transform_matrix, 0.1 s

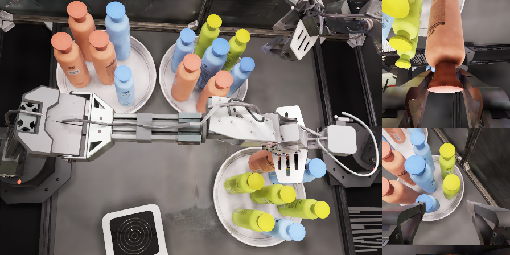R 254 -122 258, 31 46 -83, 83 -56 0, 65. L -24 -146 260, -6 -63 -77, 100 -10 0, 36. Camera -109 192 846, 23 -18 -96, -5 -98 17
right matrix: 0.467 0.828 0.311 0.254 0.687 -0.561 0.462 -0.122 0.557 -0.002 -0.831 0.258; gripper: 0.065
left matrix: 0.075 0.995 -0.061 -0.024 0.770 -0.096 -0.630 -0.146 -0.633 0.000 -0.774 0.260; gripper: 0.036

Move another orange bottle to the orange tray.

right matrix: 0.468 0.827 0.311 0.254 0.687 -0.562 0.461 -0.122 0.556 -0.002 -0.831 0.258; gripper: 0.066
left matrix: 0.075 0.995 -0.065 -0.026 0.765 -0.099 -0.637 -0.145 -0.640 -0.002 -0.768 0.263; gripper: 0.000
